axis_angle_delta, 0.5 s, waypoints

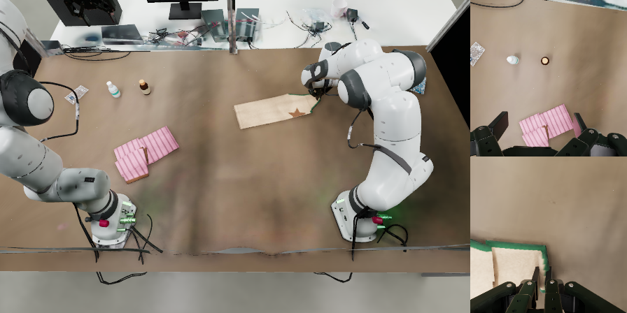R 601 -466 18, 3 -12 -99, 26 -96 12, 10. L 574 470 500, 6 -3 -100, 11 -99 4, 88. Camera -267 -25 1099, 43 1 -90, -1 -100 -2

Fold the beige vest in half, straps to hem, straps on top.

right position: -0.3 0.1 0.1; rotation: 0.41 0.77 0.49 0.4; gripper: 0.1
